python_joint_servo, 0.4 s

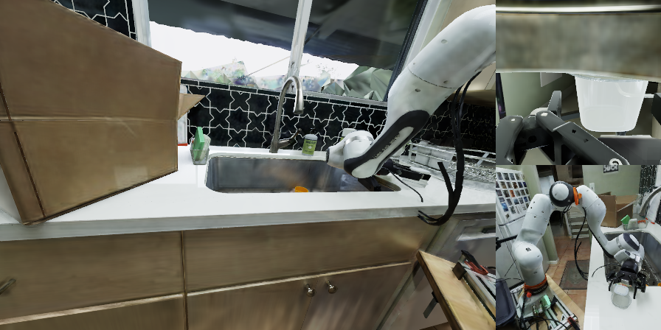R joints -1 34 -36 -116 -47 85 142, 421 201 297, 35 -93 -6, 93 35 1, 88. Camera -426 471 460, 81 49 -33, 54 -83 10
arm.servo_j([-0.015, 0.598, -0.623, -2.030, -0.816, 1.480, 2.474])
arm.gripper.move(0.088)

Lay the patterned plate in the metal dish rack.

arm.servo_j([0.069, 0.465, -0.664, -1.965, -0.860, 1.321, 2.349])
